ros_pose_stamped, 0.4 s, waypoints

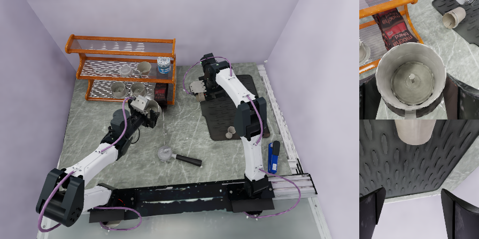R 497 -220 108, 28 -9 -95, 94 20 26, 77. L 355 115 178, 81 -55 -21, -56 -83 -1, 75. Camera -100 17 957, 45 -3 -89, -7 -100 0
right_pose: {position: {x: 0.4975, y: -0.2203, z: 0.1079}, orientation: {x: 0.628, y: 0.763, z: 0.055, w: 0.141}}
right_gripper: {position: 0.0769}
left_pose: {position: {x: 0.3549, y: 0.1152, z: 0.1775}, orientation: {x: 0.742, y: -0.233, z: 0.602, w: 0.182}}
left_gripper: {position: 0.0747}

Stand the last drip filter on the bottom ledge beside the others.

right_pose: {position: {x: 0.4859, y: -0.1605, z: 0.0958}, orientation: {x: 0.627, y: 0.759, z: 0.051, w: 0.171}}
right_gripper: {position: 0.0765}
left_pose: {position: {x: 0.4086, y: 0.2646, z: 0.1333}, orientation: {x: 0.788, y: -0.105, z: 0.602, w: 0.077}}
left_gripper: {position: 0.0580}
